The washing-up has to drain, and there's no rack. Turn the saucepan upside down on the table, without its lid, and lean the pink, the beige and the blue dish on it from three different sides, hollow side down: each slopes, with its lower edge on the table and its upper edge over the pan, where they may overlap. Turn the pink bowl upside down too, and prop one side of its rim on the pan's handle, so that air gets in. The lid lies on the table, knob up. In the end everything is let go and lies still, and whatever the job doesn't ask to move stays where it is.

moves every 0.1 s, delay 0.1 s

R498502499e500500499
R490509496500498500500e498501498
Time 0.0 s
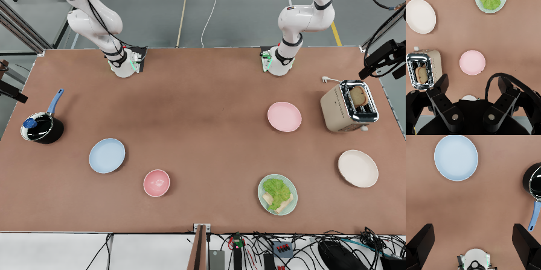C571 R348615317500600503401499513088e359570430 L619598324500600496400499497087e624568438

R479519492500495499500e496501495
R464532487499492499500e494502492
R449544484499489498500e491503489
R438555485499487497500e489504487
R430563488499486497500e487505486
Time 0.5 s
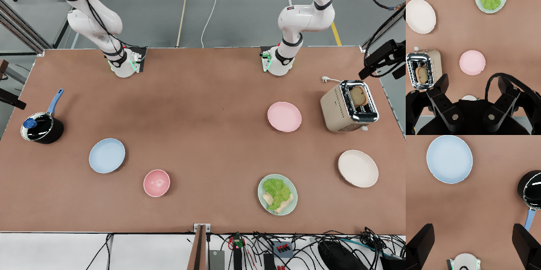C571 R337624314500600503400499505088e357571428 L619598324500600496400499497087e624568438

R425569493498485496500e485506486
R422573499497484496500e484506487
R420575507497483496500e482506488
R420575515496483496500e482507489
R422574522496484496500e481507490
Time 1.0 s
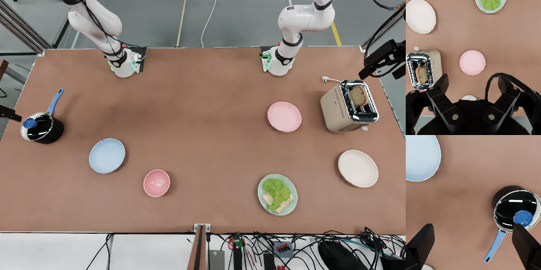C571 R305651313499600503401500484088e351573422 L619598324500600496400499497087e624568438

R426571529496484497500e481507491
R432566533497485498500e482507492
R440560535497487498500e483507493
R449552534497489499500e485506495
R458542531497490499500e487505497
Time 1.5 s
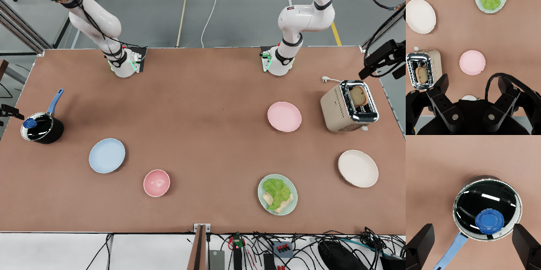C571 R276678326500600503407501464088e344576418 L619598324500600496400499497087e624568438

R469532524497492499500e490503498
R481520515497495499500e494502499
R492509505496497499500e497501500
R499503499496499498500
R502499496496500498500
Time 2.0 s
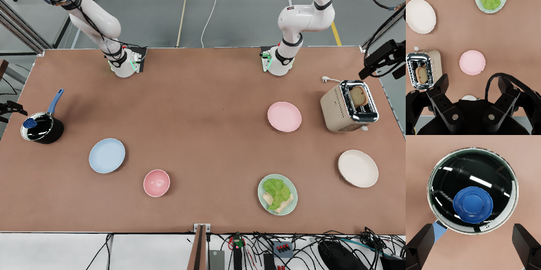C571 R265689335499600503410500456088e340578417 L619598324500600496400499497087e624568438

R502499496497500498500
R502499496497500499500
R502499496497500499500
R501499497
hold
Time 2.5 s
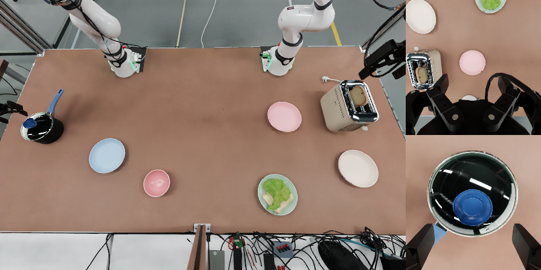C571 R265689334499600501410500456088e340578417 L619598324500600496400499497087e624568438

hold
hold
R502499500
hold
hold
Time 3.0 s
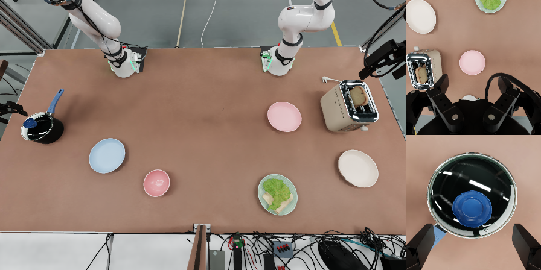C571 R265689334500600500410500456088e341578417 L619598324500600496400499497087e624568438

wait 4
R501513501
R502524500
R502530500
R501533499
R499531497
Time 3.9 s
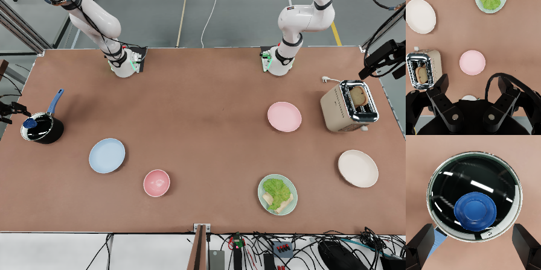C571 R266694335500600500410499457088e341578416 L619598324500600496400499497087e624568438

R497527495
R497524494
R497520494
R498518494
R498517494
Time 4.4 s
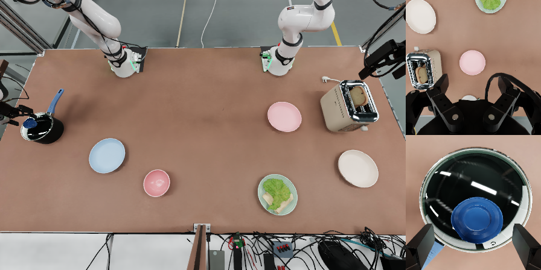C571 R266701336499600500410499457088e340580414 L619598324500600496400499497087e624568438

R499517494
R499516494
R499516494
R498513494
R498511494
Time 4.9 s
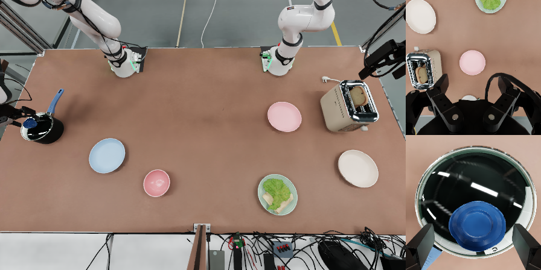C571 R266704336499600500410499457088e339581412 L619598324500600496400499497087e624568438

R498509494
R498508494
R499507494
R498507495
R497505496500500499460
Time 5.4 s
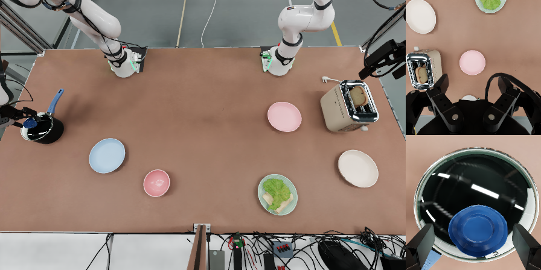C571 R266706335499600500410500456088e339581411 L619598324500600496400499497087e624568438

R496502497500500499460
R495500498500500500460
R498499499500500500460
R503500501501500499460
R503500501501500499460
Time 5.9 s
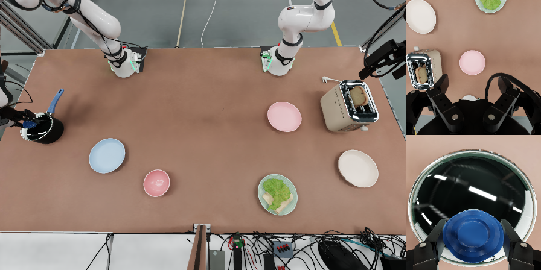C571 R265707334499600499410499456063e338582410 L619598324500600496400499497087e624568438

R503500501501500499460
R503500501
R503500501
R503500501
R503500501
R502500501
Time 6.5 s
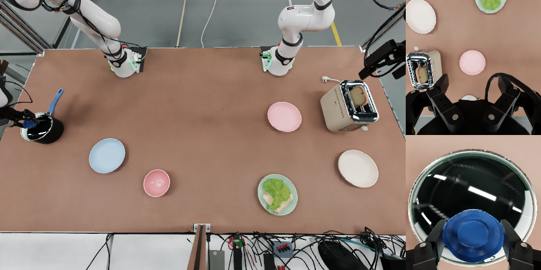C571 R265706334500600500410500456063e338582410 L619598324500600496400499497087e624568438

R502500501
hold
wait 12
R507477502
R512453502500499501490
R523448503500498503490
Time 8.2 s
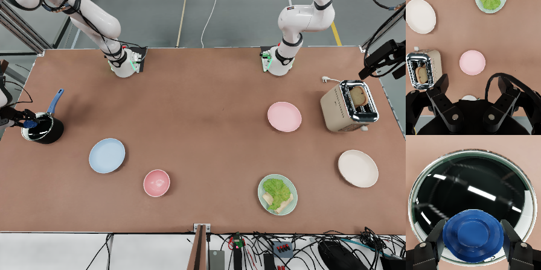C571 R267706335502600501410502456063e338582411 L619598324500600496400499497087e624568438

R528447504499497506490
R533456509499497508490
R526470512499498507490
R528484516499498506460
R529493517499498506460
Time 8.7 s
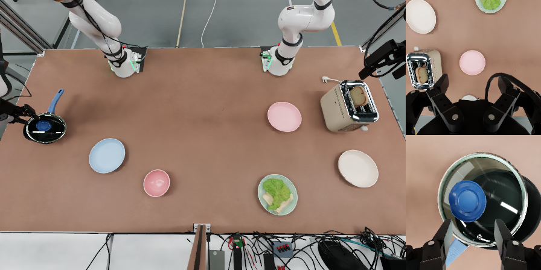C571 R280693334501600502412502453049e345575420 L619598324500600496400499497087e624568438

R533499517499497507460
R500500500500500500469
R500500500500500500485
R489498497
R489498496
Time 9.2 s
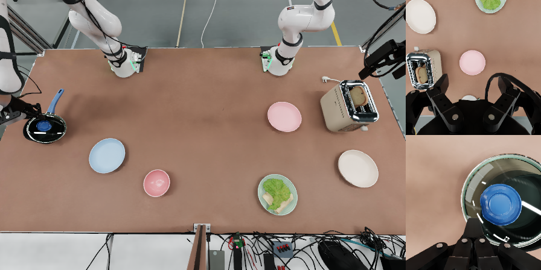C571 R290694338501600505413504451000e348573425 L619598324500600496400499497087e624568438

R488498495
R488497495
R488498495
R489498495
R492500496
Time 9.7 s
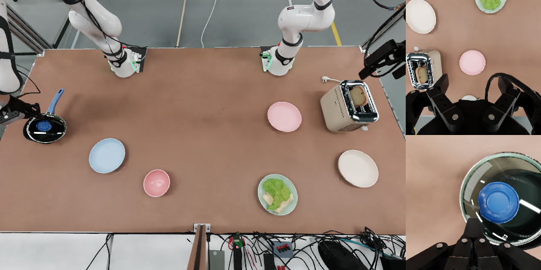C571 R289693338501600505412503452001e348573425 L619598324500600496400499497087e624568438

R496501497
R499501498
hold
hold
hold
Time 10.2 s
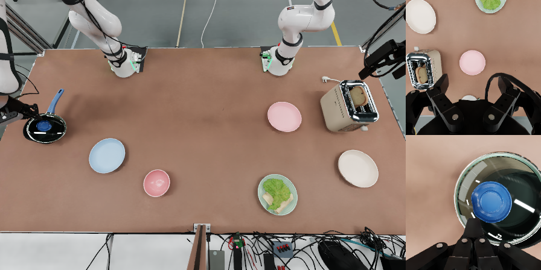C571 R287693337500600504413502452001e347573424 L619598324500600496400499497087e624568438

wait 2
R501500496501500508540
R501500492501500515540
R502500494502500515540
R505502495503500517540
R504501497503500518540
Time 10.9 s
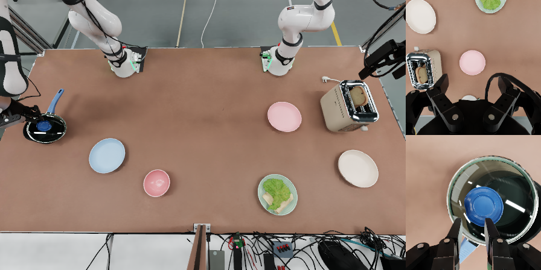C571 R287693334491599504413494451035e348573423 L619598324500600496400499497087e624568438

R501500498502500518540
R502500497502500519534
R501499497502500519522
R501499496501500519509
R501499498501500514500
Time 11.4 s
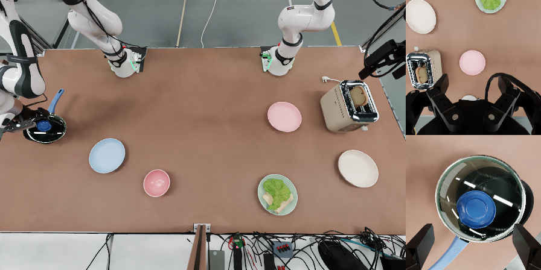C571 R287693331470595507416477451088e351573423 L619598324500600496400499497087e624568438

R501500500500500509500
R499500502500500506500
R497499503500500505500
R497500503500500505500
R497500503500500505500
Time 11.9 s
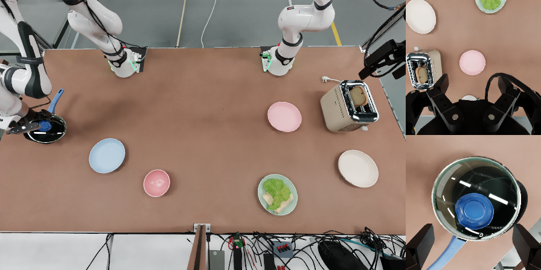C571 R288693330464593507418472450088e352573422 L619598324500600496400499497087e624568438

R499500502500500504500
hold
R501499501
R501498501
R500498501
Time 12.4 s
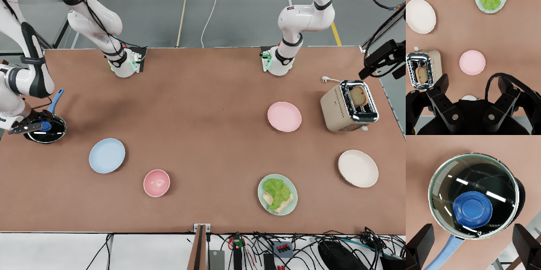C571 R288694331460591508419469450088e352573422 L619598324500600496400499497087e624568438

R500498501
R501498501
R501498501
R501498501
R501498501
R495511502
R491522503
R488528503
R484531503
R483530501
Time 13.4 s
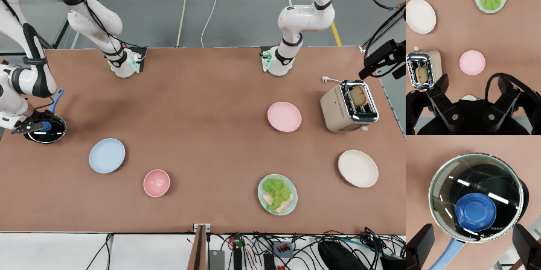C571 R287697332461592507419469450088e351574421 L619598324500600496400499497087e624568438

R483527499
R485523498
R486519498
R487516498
R487515498
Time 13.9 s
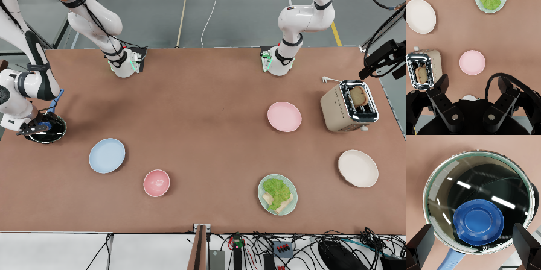C571 R285704333461592507419469450088e350575417 L619598324500600496400499497087e624568438

R487515498
R487515498
R487514498
R488512497
R489510497
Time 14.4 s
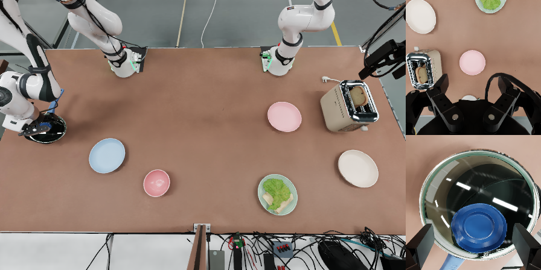C571 R283707333461592507419469450088e350576415 L619598324500600496400499497087e624568438

R490508497
R490507497
R490506497
R491506497
R493504496500500500460
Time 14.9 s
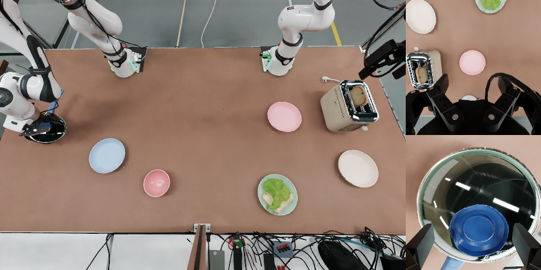C571 R282708333461592507419469450088e349577414 L619598324500600496400499497087e624568438

R495502496500500500460
R498500497500500500460
R500499499500500500460
R501498500500500500460
R501498500500500500460
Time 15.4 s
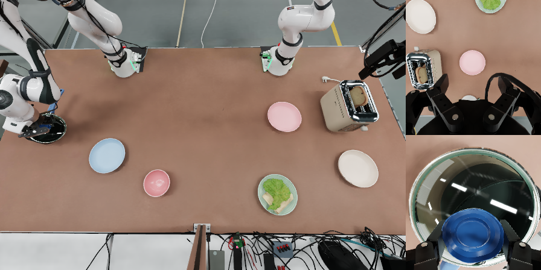C571 R280710332460591507419469451061e349578412 L619598324500600496400499497087e624568438

R501498500500500500460
R501498500
R501498500
R501498500
R501498500
R501498500
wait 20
R505478501499500498490
R509455501498500496490
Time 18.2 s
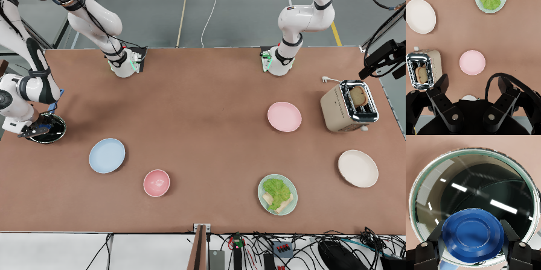C571 R281709332460591507419469451061e349577414 L619598324500600496400499497087e624568438

R523452501494500490490
R537456500490500484490
R539473501490500484490
R545491506491499484490
R548503508491499483490
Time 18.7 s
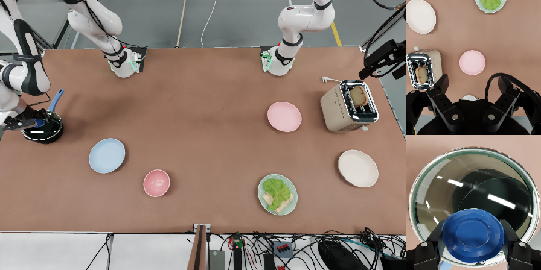C571 R288694332471596500415474454061e351572425 L619598324500600496400499497087e624568438

R545508506491499484490
R544512506492498485490
R543514508493497486490
R545516510493497486490
R534512507494497490490
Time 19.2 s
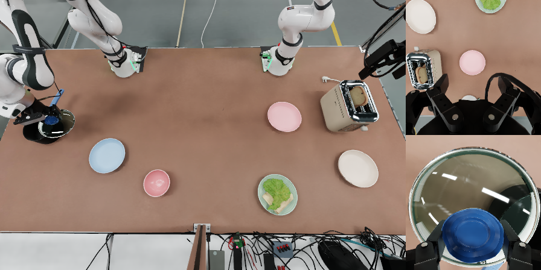C571 R304698336490599495412489455061e352570432 L619598324500600496400499497087e624568438

R530516509497497493490
R529521511499496495490
R532527513501495495490
R525522508500496496490
R519528506501497497490
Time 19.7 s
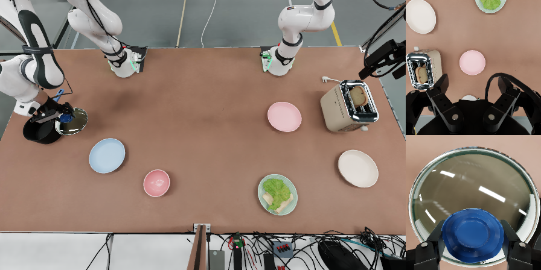C571 R316705342499600496413497451061e353570434 L619598324500600496400499497087e624568438

R512532503501497499490
R509537502501497499490
R508538501502498500490
R505531498
R503527494
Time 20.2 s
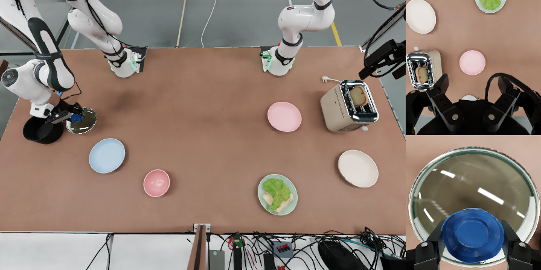C571 R321715347500600501415500447061e353571430 L619598324500600496400499497087e624568438

R501523492
R500521491
R500519491
R500518492
R500518492
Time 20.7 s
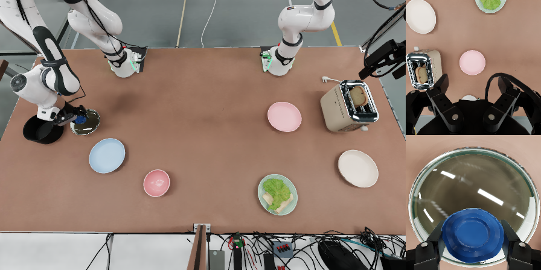C571 R321721347499600502415500447061e353572424 L619598324500600496400499497087e624568438

R500517492
R499515492
R499514492
R499513492
R499511492
